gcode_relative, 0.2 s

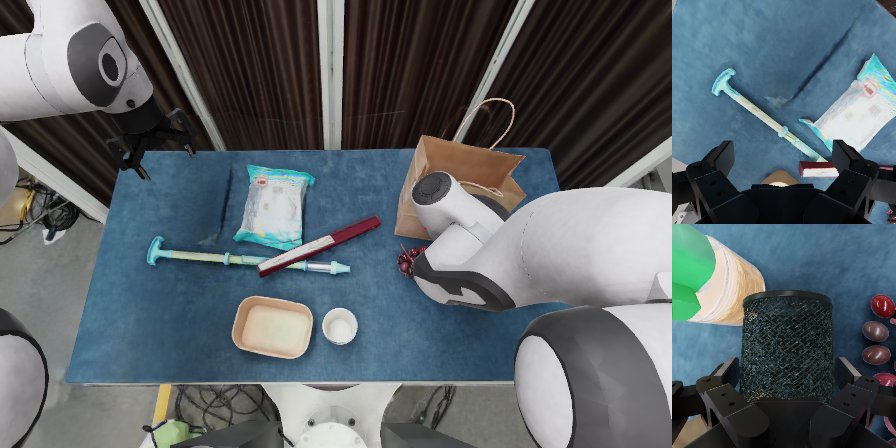R 453 -322 47, -9 -47 -88, -34 84 -42, 85. L 573 315 258, -19 -7 -98, 60 -80 -5, 85. Camera 175 -19 872, 41 1 -91, 2 -100 -1

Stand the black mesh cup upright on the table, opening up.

T1 G91 G1 X-0.4 Y-0.4 Z0.2 A0.0 B0.0 C0.0 S82.3
